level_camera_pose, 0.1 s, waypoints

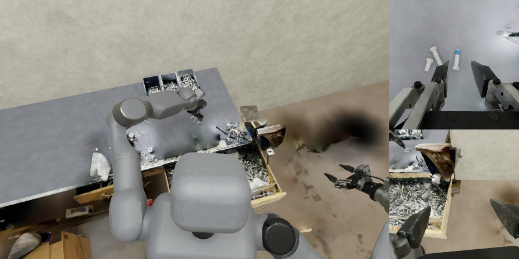R 621 948 387, -37 59 71, 89 0 46, 88. L 52 1128 769, 25 93 26, 69 1 -72, 32. Camera 1181, 2 85 52, 100 -2 0
R655737347463559571589500546088 L513782442525593526569501428032

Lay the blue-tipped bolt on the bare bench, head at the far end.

L513782443525594524567501426031
